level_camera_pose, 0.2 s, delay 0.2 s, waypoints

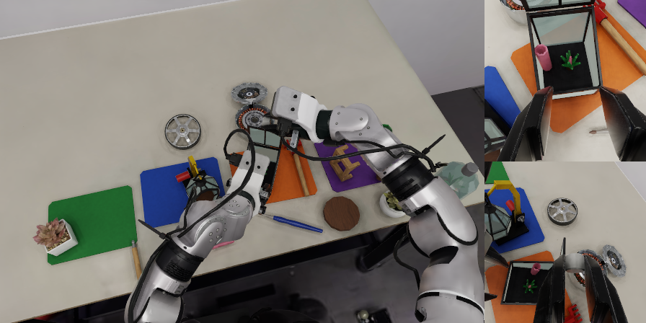R 48 532 378, -80 46 37, 23 -34 91, 17. L 28 640 302, 28 68 68, 93 0 -37, 41. Camera 712, 0 88 48, 100 0 0
R512633344420546537523466591017 L507660326528568568593500463041

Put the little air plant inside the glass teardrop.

R512633344420546538523465591015 L507659326528567568593500462040
